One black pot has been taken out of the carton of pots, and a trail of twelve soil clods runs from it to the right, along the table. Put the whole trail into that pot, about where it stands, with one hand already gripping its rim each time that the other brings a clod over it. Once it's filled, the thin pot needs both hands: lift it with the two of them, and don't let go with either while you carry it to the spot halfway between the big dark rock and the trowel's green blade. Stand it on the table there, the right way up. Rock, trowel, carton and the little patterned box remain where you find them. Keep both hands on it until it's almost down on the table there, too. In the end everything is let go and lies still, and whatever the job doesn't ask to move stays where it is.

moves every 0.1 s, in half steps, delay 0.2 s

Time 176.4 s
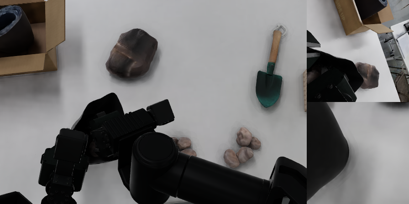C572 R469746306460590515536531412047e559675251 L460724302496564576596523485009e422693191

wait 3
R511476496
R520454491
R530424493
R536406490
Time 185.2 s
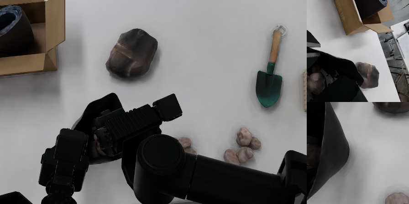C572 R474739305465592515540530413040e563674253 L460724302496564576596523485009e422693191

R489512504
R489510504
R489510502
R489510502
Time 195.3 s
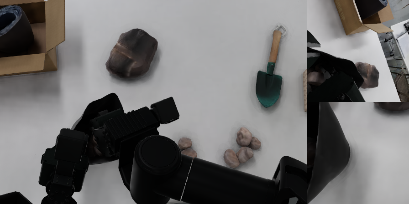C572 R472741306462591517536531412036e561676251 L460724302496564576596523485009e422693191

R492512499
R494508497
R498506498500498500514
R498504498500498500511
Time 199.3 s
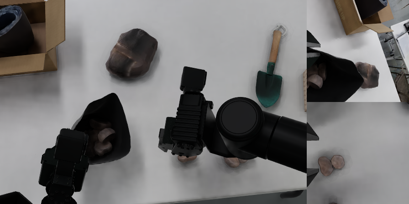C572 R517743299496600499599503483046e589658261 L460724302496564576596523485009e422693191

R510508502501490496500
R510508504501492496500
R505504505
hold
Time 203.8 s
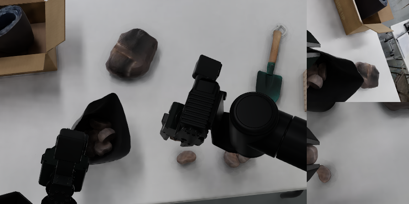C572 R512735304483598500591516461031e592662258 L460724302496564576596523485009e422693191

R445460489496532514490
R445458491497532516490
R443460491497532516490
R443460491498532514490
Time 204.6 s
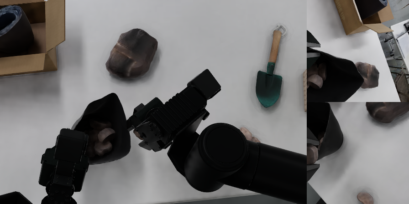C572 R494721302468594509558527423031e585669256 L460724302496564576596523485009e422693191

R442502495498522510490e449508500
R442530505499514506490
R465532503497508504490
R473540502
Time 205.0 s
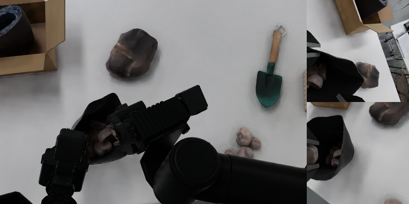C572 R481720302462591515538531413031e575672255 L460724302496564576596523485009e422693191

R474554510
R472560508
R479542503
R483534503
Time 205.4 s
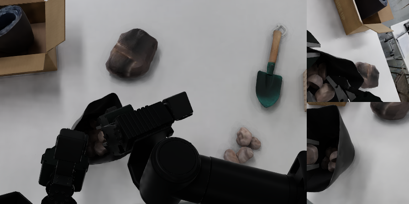C572 R477729303461591516537531412031e569674253 L460724302496564576596523485009e422693191

R483532505
R483530503
R486524502
R488518500
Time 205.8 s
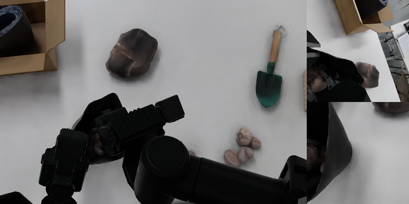C572 R474736305462591515537530412031e564676252 L460724302496564576596523485009e422693191

R490514500
R490512500
R489512502
R489512502
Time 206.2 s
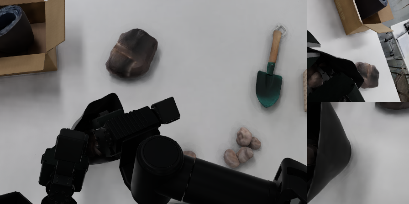C572 R472740305462591515537530412031e562676251 L460724302496564576596523485009e422693191

R490512500
R494506499
R496502499500500500514
R496500499500500500513
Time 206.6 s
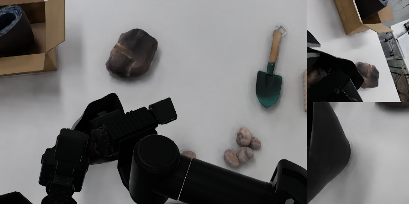C572 R471743305462591515537530412031e560676250 L460724302496564576596523485009e422693191

R496498499500500500511
R496498499
R496498499
hold
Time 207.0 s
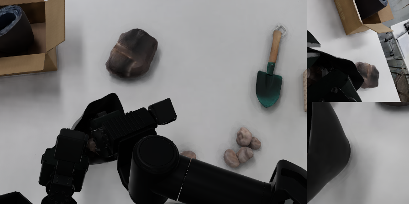C572 R471743305462591515537530412043e559676250 L460724302496564576596523485009e422693191

hold
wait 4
R511474498
R521450493
R534422491
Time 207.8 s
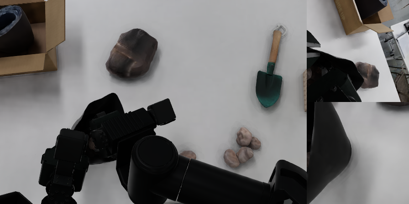C572 R471741304462591514537529412043e561676251 L460724302496564576596523485009e422693191

R540404488
R546400489
R550404490
R562454494497506491500
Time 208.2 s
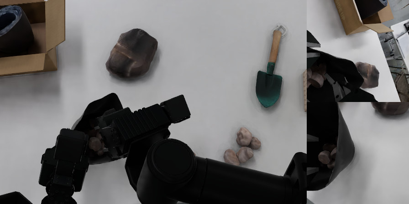C572 R479724301462591514537529412043e570674254 L460724302496564576596523485009e422693191

R569498497492512485500
R556514495492510485500
R549526496494508485500
R551540496492510485500
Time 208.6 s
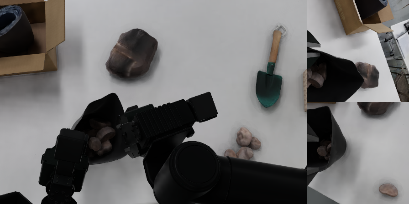C572 R492720300471595512533522408043e577671256 L460724302496564576596523485009e422693191

R558550495491512482500
R535530497496508489500e509488507
R533534497494508489500e505488507
R544542501494510485500
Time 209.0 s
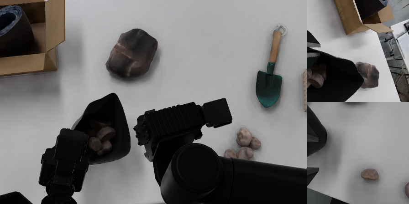C572 R500728298481598508529514405043e579670256 L460724302496564576596523485009e422693191

R547550495492510485500
R531534495493506491500
R527528496493506491500
R527530496493508491500
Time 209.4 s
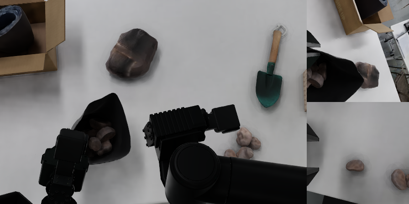C572 R507735298489599506524509403043e579669256 L460724302496564576596523485009e422693191

R523528496495506493500
R517522495497504493500
R515518494497504493500
R511514496
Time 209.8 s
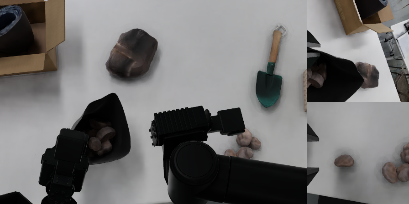C572 R513741298496600503520504402043e579670256 L460724302496564576596523485009e422693191

R511512498496502497500
R511514498
R511514496497502495500
R511514496
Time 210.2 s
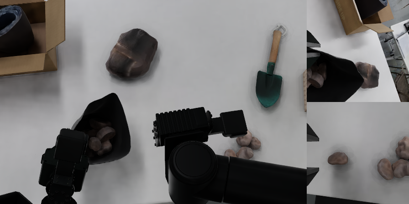C572 R515743298498600501518502402043e578671256 L460724302496564576596523485009e422693191

R505506497
hold
hold
hold
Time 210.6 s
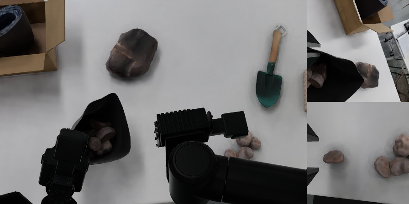C572 R516744298500600500517500402043e578671255 L460724302496564576596523485009e422693191

hold
R514516498500500500495
R527528498500500500495
R527538496
R514538498
R511536498
R508522499
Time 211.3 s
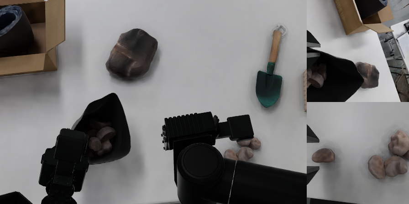C572 R520751297500600501518501402039e580673253 L460724302496564576596523485009e422693191

R502516498
R500516502
R498518500
R498516500
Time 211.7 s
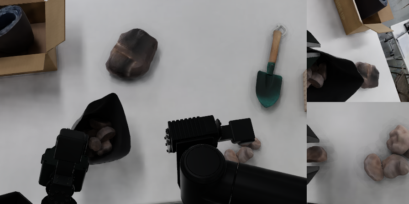C572 R521755297500600500518500402039e580675252 L460724302496564576596523485009e422693191

R498514500
R498514500
R496512499
R498508500500500500461
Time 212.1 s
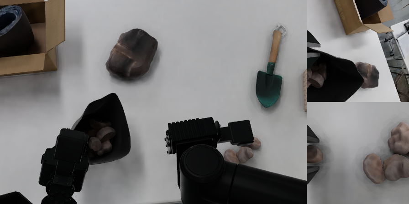C572 R521759297500600500518500402039e579676251 L460724302496564576596523485009e422693191

R498502500500500500461
R498500500500500500472
R498500500500500500472
R498500500500500500472
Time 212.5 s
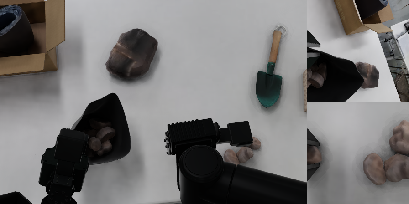C572 R521760297500600500518500402028e580676251 L460724302496564576596523485009e422693191

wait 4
R500478500
R500456500
R495424507505494509490
R491404509509490518490
R470402513510488524490
R447408512510486524490
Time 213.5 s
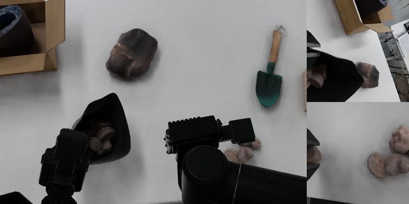C572 R520749296496600501520502402028e583674252 L460724302496564576596523485009e422693191

R429418511510486524490
R423426512510488524490
R415430511510488524490
R412432508510486524490
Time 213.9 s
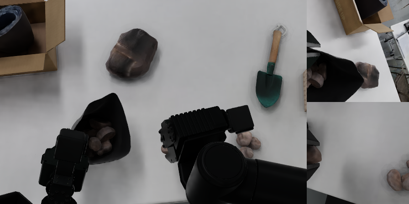C572 R507731299477597508528514405028e586671254 L460724302496564576596523485009e422693191

R409436510510486524490
R409440510510486524490e462512498
R425484510508490515490e457520491
R442532507503496509490
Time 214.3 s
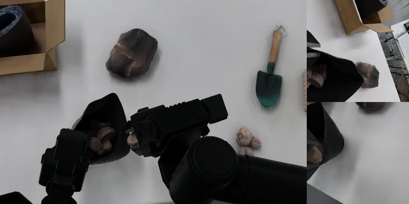C572 R488717301460591512535527410028e580672254 L460724302496564576596523485009e422693191

R456544507
R465550505
R469558505
R473558504
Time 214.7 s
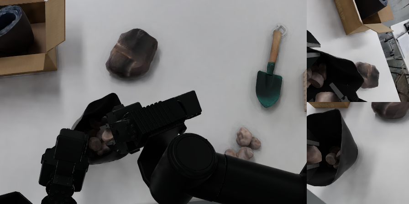C572 R478725303456589513535530411028e572675253 L460724302496564576596523485009e422693191

R484536501
R486528502
R485530504
R486530502
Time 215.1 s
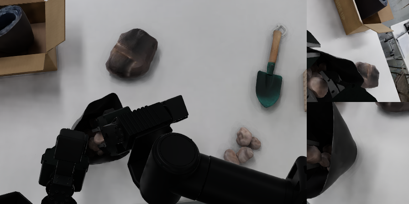C572 R474734304457589513535530411028e567676251 L460724302496564576596523485009e422693191

R488524502
R490518500
R492514501
R494512501
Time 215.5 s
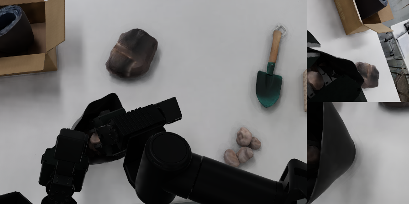C572 R471739304457589512535529411028e564677250 L460724302496564576596523485009e422693191

R494512501
R492514501
R492514499
R496508497500498500514
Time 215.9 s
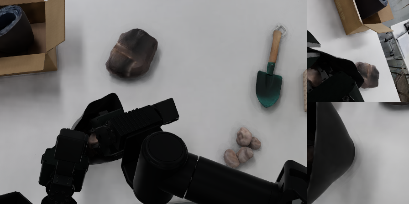C572 R470741305457589513535530411028e562677250 L460724302496564576596523485009e422693191

R498502498500498502513
R500500500500500500511
hold
hold
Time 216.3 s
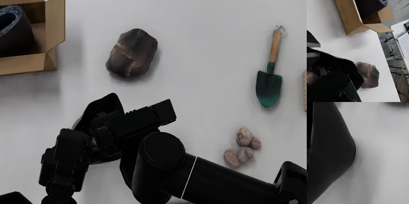C572 R469742304456589512536529411040e561677250 L460724302496564576596523485009e422693191

hold
hold
hold
hold
